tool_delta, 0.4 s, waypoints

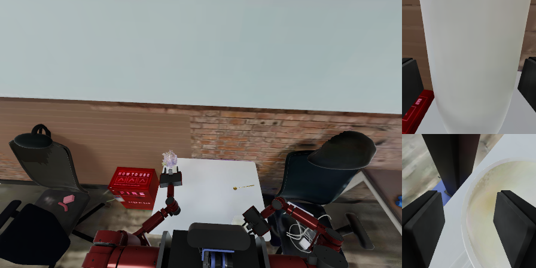R 291 1145 261, -57 77 -30, -55 -8 83, 40. L -206 1051 637, -13 26 96, 99 0 13, 78. Camera 1213, 1 72 69, 100 -1 0

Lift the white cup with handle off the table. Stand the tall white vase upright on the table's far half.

R496499505500500500499 L504500511500500500499
